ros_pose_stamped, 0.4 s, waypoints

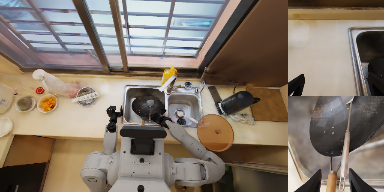R 366 -80 72, 38 44 -81, -37 -74 -57, 40. L 438 245 86, 92 2 -39, 2 -100 -1, 89. Camera 76 2 1281, 37 0 -93, 4 -100 1
right_pose: {position: {x: 0.3657, y: -0.0803, z: 0.0722}, orientation: {x: -0.922, y: 0.239, z: -0.136, w: 0.272}}
right_gripper: {position: 0.0399}
left_pose: {position: {x: 0.4376, y: 0.2450, z: 0.0861}, orientation: {x: -0.834, y: -0.004, z: -0.551, w: 0.008}}
left_gripper: {position: 0.0888}

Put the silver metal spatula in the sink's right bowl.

right_pose: {position: {x: 0.3461, y: -0.0767, z: 0.0648}, orientation: {x: -0.906, y: 0.329, z: -0.099, w: 0.246}}
right_gripper: {position: 0.0397}
left_pose: {position: {x: 0.4388, y: 0.2468, z: 0.0883}, orientation: {x: -0.834, y: -0.004, z: -0.551, w: 0.008}}
